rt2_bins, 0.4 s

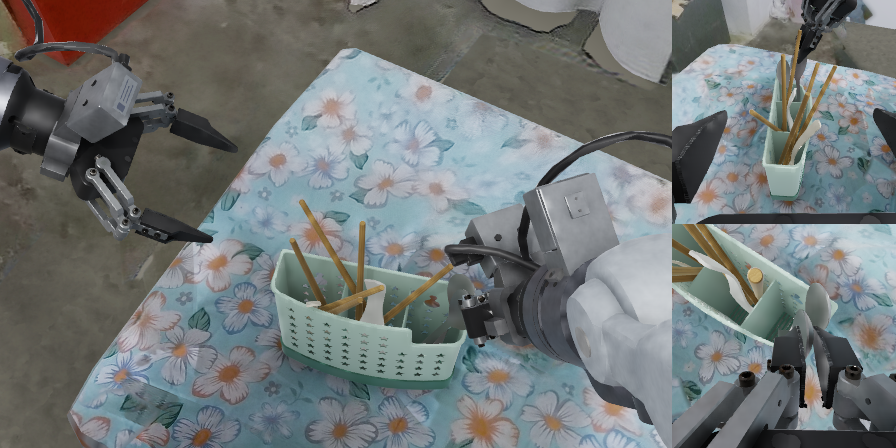R 539 -120 183, 29 45 -85, 80 -60 -4, 10. L 462 90 292, 36 -83 -42, -92 -40 0, 95. Camera 159 -217 868, 47 30 -83, 54 -84 0

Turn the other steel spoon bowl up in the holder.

0 128 126 120 135 129 129 255 128 128 128 128 128 128 9
